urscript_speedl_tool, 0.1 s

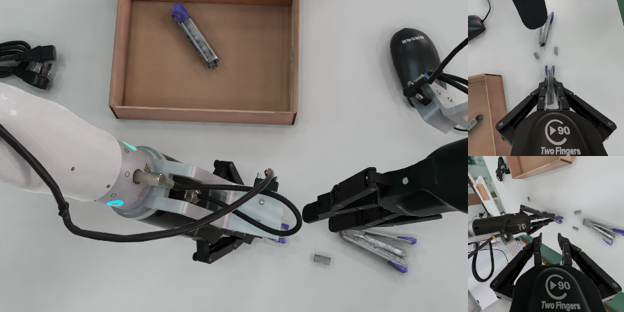R 93 716 112, -68 72 -11, 73 67 -14, 40. L 18 815 117, 48 88 -5, -22 6 -97, 16. Camera 847, -1 97 25, 100 1 0

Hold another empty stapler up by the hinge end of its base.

speedl(in_tool([-0.001, 0.010, -0.004, 0.00, 0.00, 0.00]), a=5) # right
rq_move(151) # right
speedl(in_tool([0.019, -0.016, -0.026, 0.02, -0.07, 1.81]), a=5) # left
rq_move(229) # left
